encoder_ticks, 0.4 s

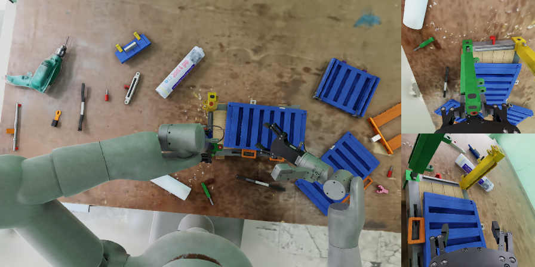R joints -6 45 3 -114 3 -8 58, 404 -147 148, 44 81 -40, 77 -10 63, 71. L joints -137 25 122 -107 82 -53 31, 337 17 240, 3 -25 -97, 99 14 0, 24. Camera 265 32 1150, 12 2 -99, 16 -99 0
1983,2558,2081,751,2086,1958,2709,71,487,2328,3434,826,2981,1445,2403,24

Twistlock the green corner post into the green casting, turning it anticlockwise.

1983,2558,2081,751,2086,1958,2709,71,468,2314,3459,823,2964,1472,2401,0
